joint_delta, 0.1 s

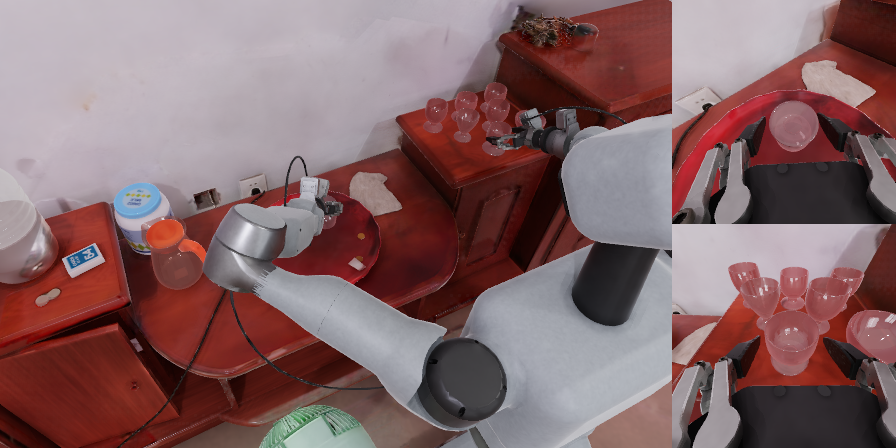R joints -137 -7 87 101 95 -9 13, 625 -420 194, 86 6 -51, 7 -100 0, 87. L joints 141 56 -72 -82 -109 -1 -1, 687 104 80, 61 -44 -66, -59 -81 -1, 71. Camera -151 453 1053, 59 -27 -76, -42 -91 0

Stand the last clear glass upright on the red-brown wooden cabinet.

R531576522558491455484501 L502503499505501499505478
